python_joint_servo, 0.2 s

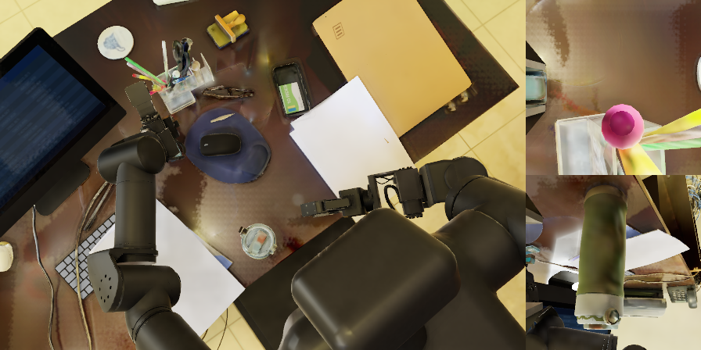R joints 52 -35 -4 -141 73 -37 10, 174 -62 182, 43 82 -37, 17 33 93, 73. L joints -52 17 -56 -57 74 49 34, 585 97 22, 46 -8 -89, -18 -98 -1, 33. Camera 168 66 1073, 14 -10 -98, -59 -81 0
right.servo_j([0.911, -0.619, -0.077, -2.464, 1.282, -0.648, 0.175])
right.gripper.move(0.073)
left.servo_j([-0.903, 0.289, -0.978, -1.003, 1.297, 0.862, 0.585])
left.gripper.move(0.033)

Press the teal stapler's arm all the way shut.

right.gripper.move(0.072)
left.servo_j([-0.883, 0.329, -0.927, -1.137, 1.380, 0.924, 0.702])
left.gripper.move(0.000)
